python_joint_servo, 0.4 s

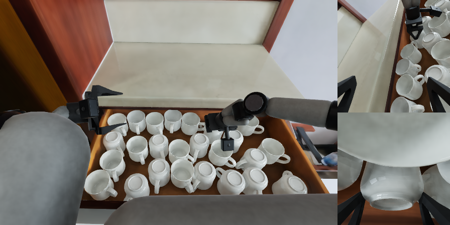R joints -47 50 -68 -100 -83 -27 -41, 508 -150 79, 43 4 -90, -9 100 0, 67. L joints -11 99 -33 -120 14 -49 -12, 419 193 273, 39 -88 -26, -73 -13 -67, 86. Torso joints 703. Base. Camera 64 57 624, 70 -2 -72, -1 -100 1
right.servo_j([-0.824, 0.865, -1.195, -1.750, -1.440, -0.473, -0.713])
right.gripper.move(0.067)
left.servo_j([-0.197, 1.722, -0.569, -2.099, 0.240, -0.862, -0.203])
left.gripper.move(0.086)
torso.move(0.703)
base.move(0.000, 0.000, 0.000)

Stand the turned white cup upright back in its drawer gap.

right.servo_j([-0.823, 0.989, -1.246, -1.892, -1.583, -0.291, -0.686])
right.gripper.move(0.026)
left.servo_j([-0.197, 1.649, -0.587, -2.074, 0.500, -0.861, -0.493])
left.gripper.move(0.088)
